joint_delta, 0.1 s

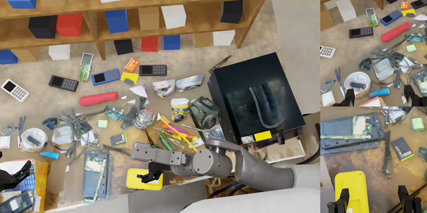R joints 19 26 -70 -113 22 51 6, 239 122 91, 18 66 -73, 97 -25 1, 72. L joints 45 19 -60 -120 -13 28 -68, 263 441 216, 76 -28 -59, -38 -92 -5, 72. Camera 132 83 931, 31 -3 -95, -11 -99 0

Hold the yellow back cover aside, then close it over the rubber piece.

R515507445501513496478500
